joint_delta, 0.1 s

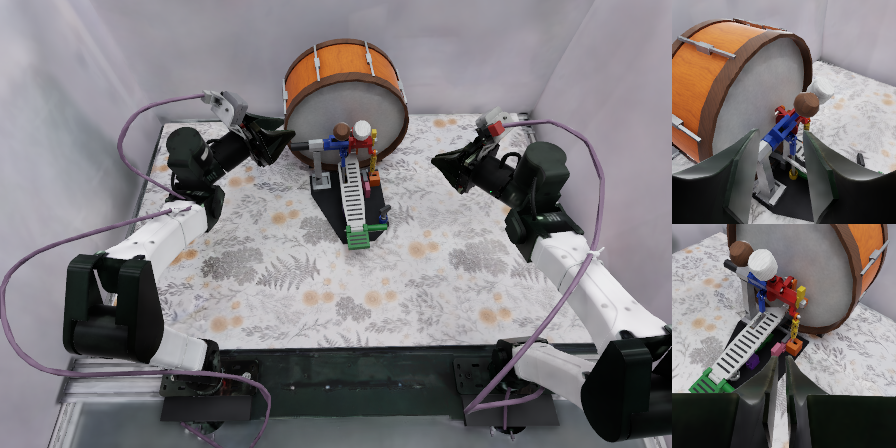R joints 6 67 45 17 -36 -2, 362 -169 279, 74 67 -8, 67 -74 0, 5. L joints -7 85 53 44 42 -8, 422 139 310, 64 -75 14, -76 -65 -1, 36. Camera -126 23 853, 51 2 -86, 0 -100 -2

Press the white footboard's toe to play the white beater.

R500500500500500500501 L500507498494499501501
